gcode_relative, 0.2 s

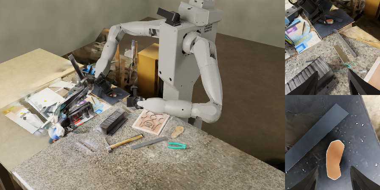R 415 -357 29, -44 4 -90, 10 99 0, 46. L 442 0 190, -16 -85 -50, -95 27 -17, 44. Camera 1234 1320 1295, -46 -68 -56, -83 56 0

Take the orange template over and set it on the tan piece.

T1 G91 G1 X-1.2 Y0.1 Z-2.1 A0.0 B0.0 C0.0 S2.4
T2 G91 G1 X0.0 Y0.0 Z0.0 A0.0 B0.0 C0.0 S44.6
